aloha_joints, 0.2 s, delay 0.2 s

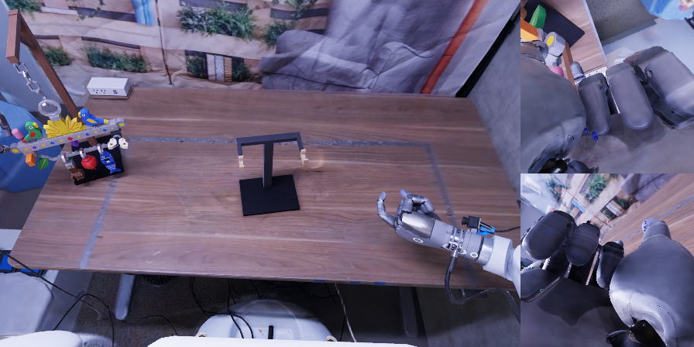R joints -84 -71 0 -95 -132 -30 -47, 483 -290 184, 98 21 -2, 21 -98 -5, 39, tips -52 -140 241, -48 -187 240, -19 -135 143, 4 -133 146, 21 -137 140. L joints 27 72 8 -40 23 -47 -28, 537 673 248, 7 1 -100, 92 38 7, 33, tips -81 145 217, -82 190 217, -35 141 113, -14 141 110, 7 145 107. Camera 30 10 881, 58 4 -81, 6 -100 0
[0.466, 1.251, 0.148, -0.690, 0.406, -0.815, -0.494, 0.36, -0.081, 0.145, 0.217, -0.082, 0.190, 0.217, -0.035, 0.141, 0.113, -0.014, 0.141, 0.110, 0.007, 0.145, 0.107, -1.461, -1.235, 0.002, -1.658, -2.307, -0.523, -0.816, 0.41, -0.052, -0.140, 0.241, -0.048, -0.187, 0.240, -0.019, -0.135, 0.143, 0.004, -0.133, 0.146, 0.021, -0.137, 0.140]

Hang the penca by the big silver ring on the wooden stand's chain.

[0.370, 1.208, 0.222, -0.585, 0.462, -0.874, -0.464, 0.32, -0.081, 0.146, 0.216, -0.082, 0.188, 0.217, -0.035, 0.141, 0.113, -0.014, 0.141, 0.109, 0.007, 0.145, 0.107, -1.461, -1.235, 0.002, -1.658, -2.307, -0.523, -0.816, 0.43, -0.052, -0.140, 0.241, -0.048, -0.186, 0.240, -0.019, -0.135, 0.143, 0.004, -0.133, 0.146, 0.021, -0.137, 0.140]
